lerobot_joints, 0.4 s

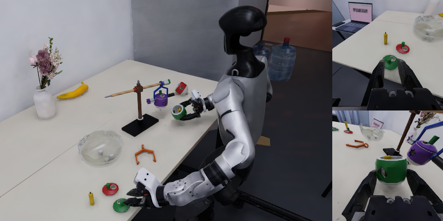R joints 4 -33 31 -26 3 10 11, 244 -20 62, 67 69 -28, 74 -62 26, 60. L joints 38 47 22 18 -60 -11 -24, 151 446 51, 88 27 -39, 30 -95 2, 26. Camera -264 889 718, 46 -72 -52, -84 -54 0
{"right_j1.pos": 3.7, "right_j2.pos": -33.3, "right_j3.pos": 31.0, "right_j4.pos": -25.8, "right_j5.pos": 3.4, "right_j6.pos": 10.1, "right_j7.pos": 11.2, "right_grip.pos": 70, "left_j1.pos": 37.6, "left_j2.pos": 46.6, "left_j3.pos": 22.1, "left_j4.pos": 18.2, "left_j5.pos": -60.2, "left_j6.pos": -11.4, "left_j7.pos": -24.3, "left_grip.pos": 31}

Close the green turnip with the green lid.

{"right_j1.pos": 3.7, "right_j2.pos": -33.3, "right_j3.pos": 31.0, "right_j4.pos": -25.8, "right_j5.pos": 3.4, "right_j6.pos": 10.1, "right_j7.pos": 11.2, "right_grip.pos": 53, "left_j1.pos": 38.9, "left_j2.pos": 47.8, "left_j3.pos": 23.1, "left_j4.pos": 17.5, "left_j5.pos": -60.9, "left_j6.pos": -10.1, "left_j7.pos": -24.1, "left_grip.pos": 32}
